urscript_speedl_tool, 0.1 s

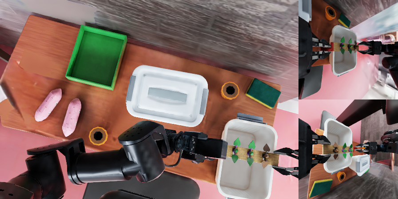R 389 902 -28, -75 64 15, 19 -1 98, 36. L 192 905 -1, 69 71 -14, -19 0 -98, 14. Camera 1049, 0 99 17, 100 0 0

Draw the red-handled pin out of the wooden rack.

speedl(in_tool([0.000, 0.000, 0.000, 0.00, 0.00, 0.00]), a=5) # right
rq_move(255) # right
speedl(in_tool([-0.057, 0.002, -0.062, 0.00, 0.00, 0.00]), a=5) # left
rq_move(255) # left
